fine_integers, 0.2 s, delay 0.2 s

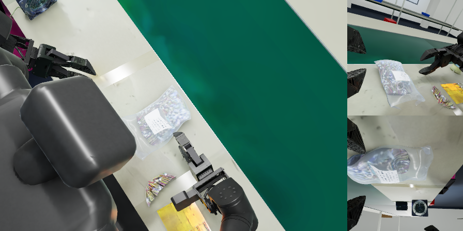R 290 38 80, 1 92 -40, 0 40 92, 75. L 170 314 193, 65 -61 -45, -59 -4 -81, 28. Camera 116 -202 1365, 15 23 -96, 83 -56 0
29027,3800,8000,66,26218,17136,7457,17047,31443,19316,-14864,20337,-15296,2785

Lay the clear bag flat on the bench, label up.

28925,3603,7807,67,26289,17063,7494,17038,31444,19310,-14848,20333,-15307,2755
